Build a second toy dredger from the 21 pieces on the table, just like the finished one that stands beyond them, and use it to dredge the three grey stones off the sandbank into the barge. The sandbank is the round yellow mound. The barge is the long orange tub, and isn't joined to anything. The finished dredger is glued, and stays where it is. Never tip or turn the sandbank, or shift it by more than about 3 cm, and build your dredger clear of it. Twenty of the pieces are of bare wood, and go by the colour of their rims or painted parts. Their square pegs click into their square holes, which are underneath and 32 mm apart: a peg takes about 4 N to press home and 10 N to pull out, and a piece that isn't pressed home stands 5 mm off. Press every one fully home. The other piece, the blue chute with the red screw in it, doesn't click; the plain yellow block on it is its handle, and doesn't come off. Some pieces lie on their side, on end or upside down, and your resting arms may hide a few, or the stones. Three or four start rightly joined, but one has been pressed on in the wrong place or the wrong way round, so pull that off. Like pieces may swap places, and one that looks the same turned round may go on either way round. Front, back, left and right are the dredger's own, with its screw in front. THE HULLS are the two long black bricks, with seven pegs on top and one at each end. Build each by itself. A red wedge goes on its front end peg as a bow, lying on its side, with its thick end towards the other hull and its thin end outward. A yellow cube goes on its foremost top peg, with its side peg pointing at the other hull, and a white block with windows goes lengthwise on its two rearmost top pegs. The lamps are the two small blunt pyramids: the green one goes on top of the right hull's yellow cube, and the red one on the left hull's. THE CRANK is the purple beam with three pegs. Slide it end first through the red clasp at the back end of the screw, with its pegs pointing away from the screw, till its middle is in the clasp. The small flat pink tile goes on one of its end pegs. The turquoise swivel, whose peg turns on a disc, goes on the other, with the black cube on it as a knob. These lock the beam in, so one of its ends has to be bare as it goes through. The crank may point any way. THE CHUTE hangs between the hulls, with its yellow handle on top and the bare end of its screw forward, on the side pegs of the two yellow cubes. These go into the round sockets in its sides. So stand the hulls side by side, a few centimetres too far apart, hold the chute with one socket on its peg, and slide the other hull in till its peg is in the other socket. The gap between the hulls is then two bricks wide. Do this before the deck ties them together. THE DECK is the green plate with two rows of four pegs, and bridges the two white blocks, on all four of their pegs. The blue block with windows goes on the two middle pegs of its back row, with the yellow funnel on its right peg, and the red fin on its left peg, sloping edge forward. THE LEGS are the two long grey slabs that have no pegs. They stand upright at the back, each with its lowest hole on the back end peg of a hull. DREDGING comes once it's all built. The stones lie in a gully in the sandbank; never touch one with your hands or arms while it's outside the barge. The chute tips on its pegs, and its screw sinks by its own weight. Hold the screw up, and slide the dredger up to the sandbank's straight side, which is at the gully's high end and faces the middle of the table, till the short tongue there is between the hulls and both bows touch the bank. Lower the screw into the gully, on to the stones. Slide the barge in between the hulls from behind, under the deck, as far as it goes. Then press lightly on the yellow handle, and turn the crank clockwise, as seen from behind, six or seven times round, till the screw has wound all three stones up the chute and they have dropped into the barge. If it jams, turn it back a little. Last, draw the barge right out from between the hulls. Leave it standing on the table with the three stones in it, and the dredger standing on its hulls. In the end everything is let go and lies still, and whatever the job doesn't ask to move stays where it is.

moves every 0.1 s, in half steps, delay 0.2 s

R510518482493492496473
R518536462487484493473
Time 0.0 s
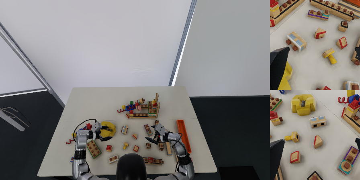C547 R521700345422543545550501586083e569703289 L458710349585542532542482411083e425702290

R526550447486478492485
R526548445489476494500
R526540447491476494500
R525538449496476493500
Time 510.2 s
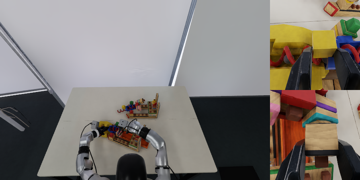C547 R485725362471589534532475592031e528675317 L445734370558546568581455461025e429702295

R500506494 L507520484491504497490
L507520484491504497490
L507520484490504499490
L507520484490502499490
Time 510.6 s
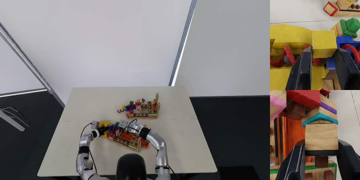C547 R485726362471590533532476592031e528675317 L445734370558546567580455461025e429702295

L507520484490502499490
R498508484 L507520484490504499490
R496514473 L506522486490504499490
R491512463 L506522486490504499490
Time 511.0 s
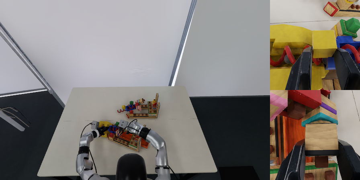C547 R485726361471590533532477592031e529676317 L445734370558545568580455461025e429702295

R487506462 L508520486492504500490
R483498461 L508520486492504500490
R478494456 L507520484490504499490
R471486452494496503490 L506522486490502499490
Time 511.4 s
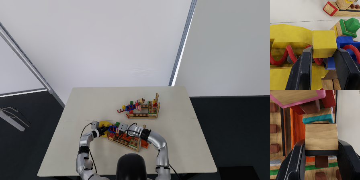C547 R485729358473590535533475591031e530677317 L445734370558545567580455461025e429702295

R467478454494494503490 L506522489492502500490
R464468462496494504490 L507520490492502500490
R463458475500496506490 L506522489492502500490
R462450485499496507490 L507522490492502500490
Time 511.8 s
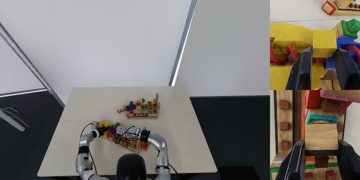C547 R483729351475591534533475591031e530677317 L446733370559545567580454460025e428702295

R465446496501496507490 L507522490493502501490
R476446513506500506490 L507522490494502500490
R478442523507500507490 L507522490492502500490
R483446534509502506490 L508520489492502500490
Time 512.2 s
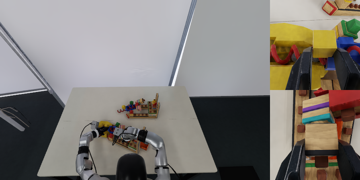C547 R479725346474592528530480593031e526675317 L445733370559546567580454461025e428702295

R492454542510502504490 L508522489492502500490
R493456547514502506490 L508520489492502500490
R496456550518502507490 L506522489492502500490
R500464548517502506490 L507522487493502499490
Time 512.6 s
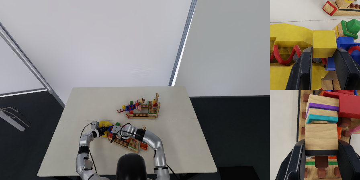C547 R477721347474593524530484594031e523671316 L445734370559546567580455461025e429702295

R503474542514502503490 L507520487491504497490
R505474544516504501490 L508520486491504497490
R505476541516504501490 L507520487491504497490
R505478538518504501490 L508520486493504499490
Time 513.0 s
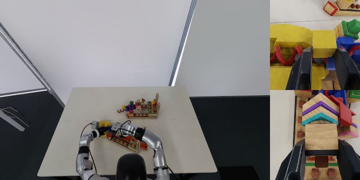C547 R476718350471593524529485594031e522670315 L445734370558546567580455461024e429702295

R505478538520504503490 L506520486492502500490
R505478538520504503490 L508520486492504500490
R503478537520504503490 L506520486490502499490
R503478537518504501490 L506522486490502499490
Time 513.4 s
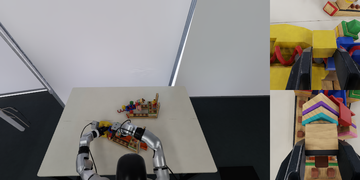C547 R476718350472593523529486595031e521669315 L445734370558546567580455461025e429702295

R503478537518504501490 L506522486490504499490
R505478538518504501490 L506522486490502499490
R503478537520504503490 L507520484493504499490
R503478537520504503490 L508520486493504499490
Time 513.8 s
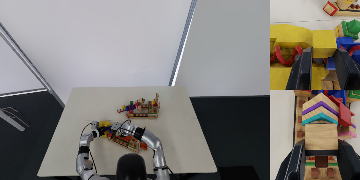C547 R476718350472593523529486595031e521669315 L445734370558546567580455461025e429702295

R503478537520504503490 L506520486493502499490
R503478537520504503490 L506522486490502499490
R503478537520504503490 L506520486490502499490
R503478537520504503490 L506522486490502499490
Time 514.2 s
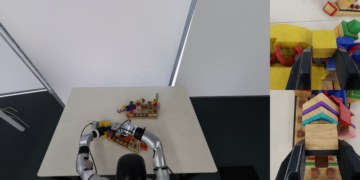C547 R476718350472593523529486595031e521669315 L445734370558545567580455461025e429702295

R503478537518506501490 L508520486490504499490
R503478537517506503490 L506520486490504499490
R500500500500500500490 L506520486490504499490
L507520484492504500490
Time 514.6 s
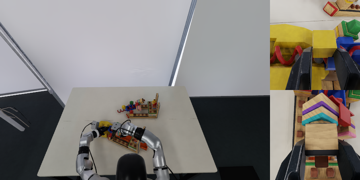C547 R476718350472593523529485595031e521669315 L445734370558545567580455461025e429702295

L506520486492504500490
R500498503 L508520486493504499490
R500498506 L506522486490502499490
R500498506 L506520486490504499490
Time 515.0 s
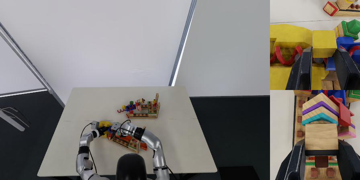C547 R476718350472593523529485595031e521669315 L445734370558546567580455461025e429702295

R500502497511502503490 L506522486490502499490
R499508490520504505490 L508520486490504499490
R497510483516502504490 L507520487493504499490
R497510480507500501490 L506520486490502499490
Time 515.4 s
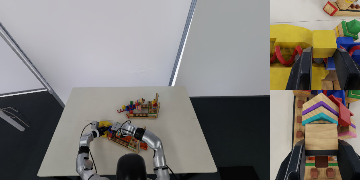C547 R476718350471592527530482594031e523670315 L445734370558546567580455461025e429702295

R497506486 L507520487492504500490
R497504489 L508520486492504500490
R496498493 L506520486492502500490
R494494497 L507520487493504499490
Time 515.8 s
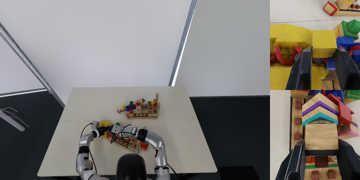C547 R476719349471589534531475592031e526673316 L445734370558546567580455461025e429702295

R494490503 L506522486490502499490
R494486506 L506520486490502499490
R496484513 L508520486490504499490
R497482517 L506520486490502499490
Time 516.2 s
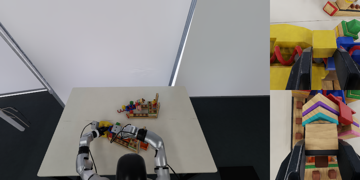C547 R476719349471590532531477592031e525672316 L445734370558545567580455461025e429702295

R499482521 L506520486490502499490
R499480524507502501490 L507520487492504500490
R499480524509502503490 L506522486490502499490
R500480528510502501490 L506520486490502499490
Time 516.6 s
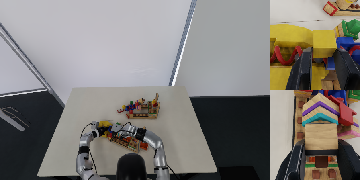C547 R476718349471592527530481594031e524671316 L445734370558545567580455461025e429702295

R502478533510502501490 L508520486492504500490
R502478535513502501490 L506520486490502499490
R502482533513502501490 L506520486490502499490
R503482531516504501490 L506522486490502499490
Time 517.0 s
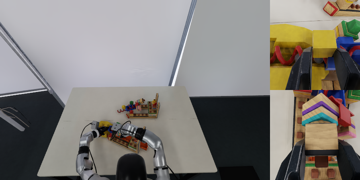C547 R476718350471592525530484594031e523670315 L445734370558546567580455461025e429702295

R503482531516504501490 L506522486490502499490
R502482530516504501490 L506522486490502499490
R502482530516504501490 L506520486491504497490
R503482531516504501490 L506520486490504499490
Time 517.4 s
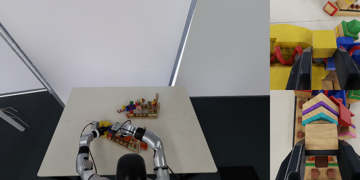C547 R476718350471593524529485594031e522670315 L445734370558546567580455461025e429702295

R502482530516504501490 L507520484493504499490
R502482530516504501490 L506520486492504500490
R502482530516504501490 L507518487493504499490
R502482530516504501490 L506522486490502499490
R502482530516504501490 L507520487492504500490
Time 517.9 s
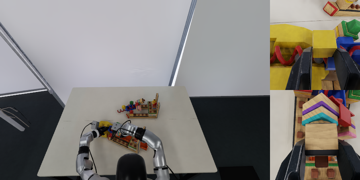C547 R476718350471593524529485594031e523670315 L445734370558545567580455461025e429702295

R502482530516504501490 L508520486492504500490
R502482530516504501490 L506520486490504499490
R500490511516504501490 L506522486490504499490
R496500493516504501490 L506526486492504500490
R496508482514502503490 L504528484493504499490
R496514473506502503490 L504528484493502499490
R496516470 L504528484492502500490
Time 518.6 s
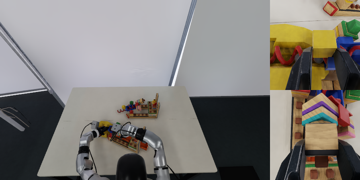C547 R476718350471591530531479593031e524671316 L445734370559545567580455461025e429702296

R498518470 L506526486492502500490
R496512476 L506526486490502501490
R497510477494496500490 L506526486489502500490
R493504482493496499490 L506528486489502500490
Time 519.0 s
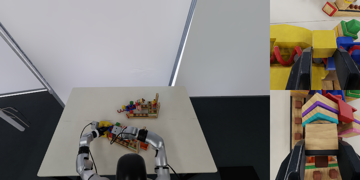C547 R476720348472589536533474591031e526674317 L445734370559544567580455460025e429702295

R491498483492496500490 L506528486489502500490
R491494489492496500490 L506528486490502501490
R491488494494494500490 L506528486490502501490
R493484501 L506528486490502501490
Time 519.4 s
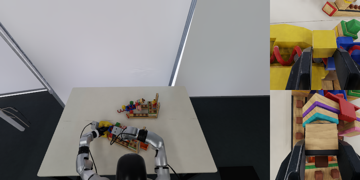C547 R476720347472589535533474591031e526674317 L445734370559544567579454460025e429702295

R490482504 L506528486490502501490
R492478509 L506528486489502500490
R493478513 L504528484489502500490
R494478517 L506528486490502501490
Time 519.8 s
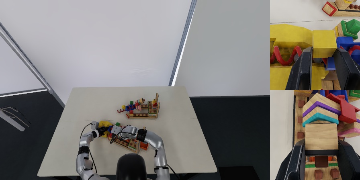C547 R476719348472591532531477592031e525673316 L445734370559544567579454460025e429702295

R495478520 L506528486490502501490
R495478520506500503490 L506528486490502501490
R497480523506500503490 L506528486489502500490
R499478527509500503490 L506528486489502500490
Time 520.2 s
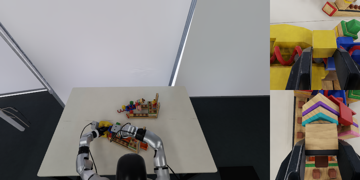C547 R476718349472592529530480593031e524671316 L445734370559544567580454460025e429702295

R500478531509502503490 L506528486490502501490
R500478531511502503490 L504528484490502501490
R500480528513502501490 L506528486490502501490
R500482525513502501490 L506526486490502501490
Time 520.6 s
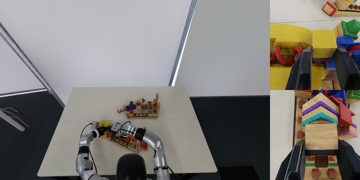C547 R476718349471592526530483594031e523670315 L445734370559544567580454460025e429702295

R500482525514502503490 L504528484490502501490
R500482525514504503490 L504528484489502500490
R500480525514502503490 L503528486489502500490
R500482525513504501490 L504528484489502500490
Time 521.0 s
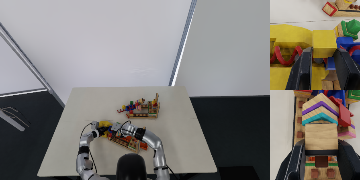C547 R476718350471592525529483594031e523670315 L445734370559544567580454460025e429702295

R499482524513504501490 L504528484490502501490
R500482525513504501490 L504528484490502501490
R500482525514502503490 L506526486490502501490
R500482525514502503490 L503526486490502501490
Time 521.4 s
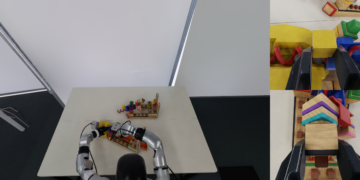C547 R476718350471592525530483594031e522670315 L445734370559544567580454460025e429702295

R499482524514502503490 L503528486490502501490
R499482524513504504490 L503528486490502501490
R500482525513504504490 L504528484490502501490
R499490513511504503490 L504526484492502503490
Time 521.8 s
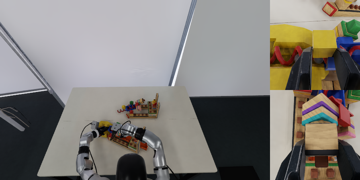C547 R476718350471592526529483594031e523670315 L445734370559544567580454460025e429702295

R500498503511502503490 L506522483492502503490
R500502497511502503490 L504520484493502504490
R500506492509502503490 L504518484493502504490
R500510489 L503518483492502506490
R500512486 L503516483490502504490
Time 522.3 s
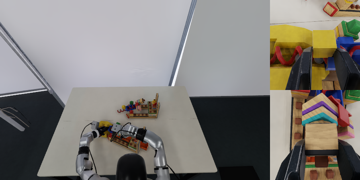C547 R476718350471591531530478593031e524671316 L445734370558545568581456460024e428703295

R498510487 L503518483490502501490
R500508489 L503518483492504500490
R500508489 L503518483492504500490
R500508489 L503518483492504500490
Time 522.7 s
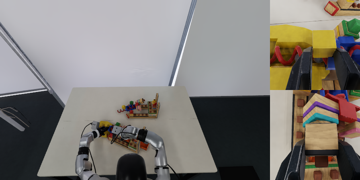C547 R477721348471590532531477592031e526674317 L445734370556546568582458461024e428703294

R499504493 L503518483492504500490
R497500494 L501518484492502500490
R497498497 L501520484492502500490
R497496497e501490499 L501518484490504499490
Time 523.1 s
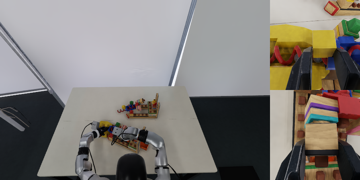C547 R477722347471590533531476592031e527675317 L445733370556546568582458461024e428703294

R497496497 L503518486490504499490
R496496496 L503518486492504500490
R497498497 L504518484492504500490
R497498497 L504518484492504500490
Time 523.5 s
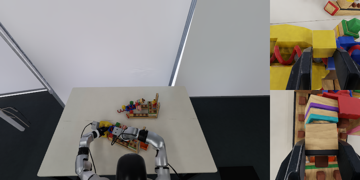C547 R477722347471590533531476592031e527674317 L445734370557546568582458461024e428703294

L503518486492502500490
L503520486492502500490
L503518486492502500490
L503518486492502500490
L504518484492504500490
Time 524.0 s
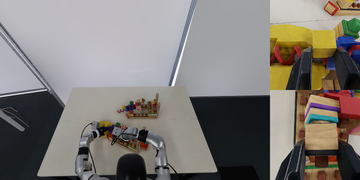C547 R477722347471590532531477592031e527674317 L445733370557546568582458461024e428703294

L503518486492504500490
L503518486492504500490
R497494503 L503518486492504500490
R496488504 L504518484492504500490
R496484510 L504518484492504500490
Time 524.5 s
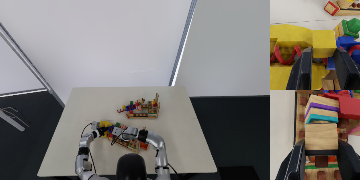C547 R477722347471590533531477592031e527674317 L445733370556546568582458461024e428703294

R496484513 L504518484492504500490
R497484517 L503518486492502500490
R499484518 L503518486492502500490
R500486523 L503518486492502500490
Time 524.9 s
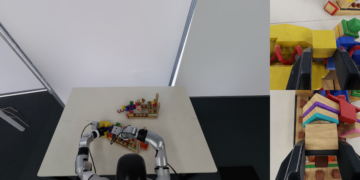C547 R476720347471590532531478592031e526672316 L445734370557546568582458461024e428703294

R503486525 L503518486492504500490
R504488527 L503518486492504500490
R504488530 L503518486492504500490
R505488532508502500490 L504518487492504500490
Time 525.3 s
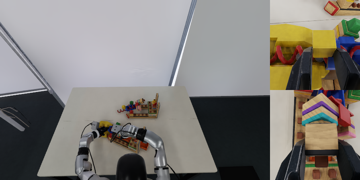C547 R476718349470591529530480593031e524670316 L445734370557546568582458461024e428703294

R507488538508504500490 L504518487492504500490
R509490540508504500490 L504518487492504503490
R507490538511504500490 L506518486493504501490
R509492537514504500490 L504518484492504500490
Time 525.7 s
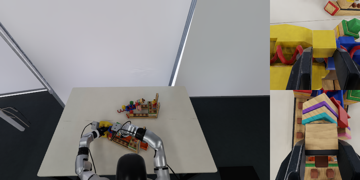C547 R476717350470592526529483594031e523669315 L445734370557546568582458461024e428703294

R507492535517506500490 L503518486492504500490
R507498524511504500490 L503518486492504500490
R504504510 L503518486492504500490
R503504508 L506518486492504500490
